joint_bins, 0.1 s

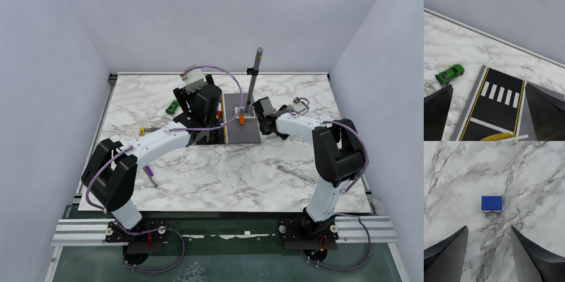R joints 22 108 66 -28 59 69, 398 -282 62, 47 -73 -50, -85 -53 -2, 48. L joints -43 97 71 12 -57 -27, 439 94 241, 95 29 -14, 32 -92 22, 85. Camera -108 40 840, 49 -1 -87, -1 -100 0

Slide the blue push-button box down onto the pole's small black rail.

129 130 126 130 128 126 146 128 128 128 128 128 128 255
